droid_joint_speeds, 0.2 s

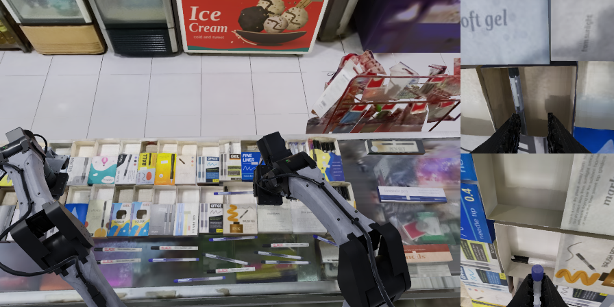R joints 21 109 83 -49 -10 111, 374 -51 95, 17 26 -95, -99 1 -17, 8. L joints 34 145 134 -75 -11 37, 398 536 50, -6 18 -98, -7 -98 -17, 22. Camera 40 48 934, 48 -3 -88, -4 -100 1

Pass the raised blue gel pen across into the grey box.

[0.00, 0.00, 0.00, 0.00, 0.00, 0.00, 1.00, -0.24, -0.35, -0.39, -0.04, -0.03, -0.47, 0.53]
